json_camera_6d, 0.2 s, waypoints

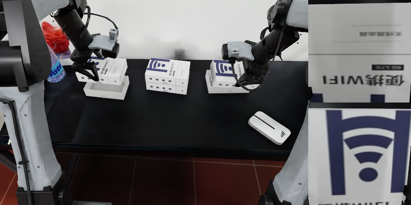R 264 -96 672, -33 39 86, 1 -91 42, 86. L -172 -112 672, 29 61 74, -16 79 -59, 86. Camera 548, -3 -63 -77
{"right": {"position": [0.264, -0.096, 0.672], "rotation": [-0.943, -0.152, -0.296, 0.014, -0.906, 0.422], "gripper": 0.086}, "left": {"position": [-0.172, -0.112, 0.672], "rotation": [0.942, -0.050, -0.331, -0.165, 0.791, -0.589], "gripper": 0.086}}

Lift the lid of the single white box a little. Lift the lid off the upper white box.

{"right": {"position": [0.262, -0.096, 0.683], "rotation": [-0.942, -0.156, -0.297, 0.013, -0.902, 0.432], "gripper": 0.075}, "left": {"position": [-0.172, -0.112, 0.672], "rotation": [0.942, -0.050, -0.331, -0.165, 0.791, -0.590], "gripper": 0.076}}
